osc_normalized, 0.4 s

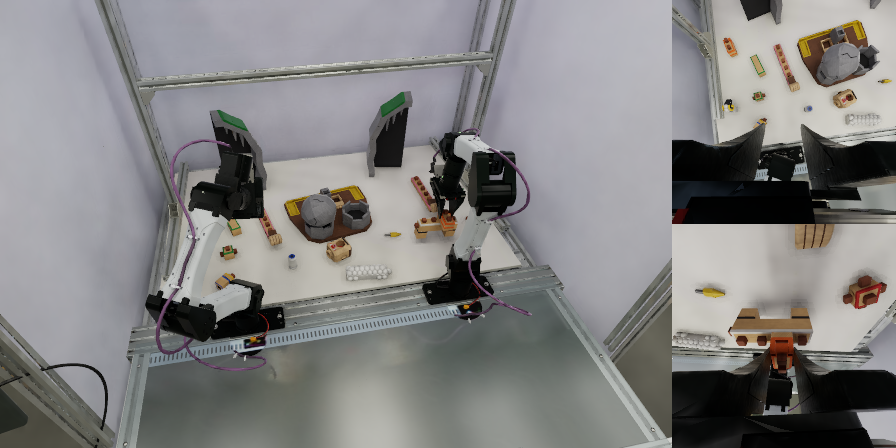R 218 -330 115, 5 6 -100, -2 -100 -7, 31. L 156 266 276, 77 -10 -63, -14 -99 -1, 54. Camera -687 178 999, 72 -13 -69, -18 -98 0

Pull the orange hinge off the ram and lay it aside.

[0.010, 0.244, 0.087, 0.226, -0.304, 0.241, 1.00, 0.122, -0.182, -0.032, -0.019, -0.025, -0.365, -0.27]
